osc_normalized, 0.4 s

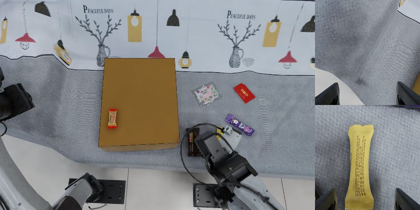R 165 -210 52, 43 -23 -87, -46 -89 1, 61. L 232 396 289, 43 26 -87, 51 -86 0, 60. Camera 52 8 806, 34 1 -94, 4 -100 0

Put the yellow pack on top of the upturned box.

[0.047, -0.017, -0.086, 0.008, -0.002, -0.018, -0.26, 0.000, 0.000, 0.000, 0.000, 0.000, 0.000, -0.23]
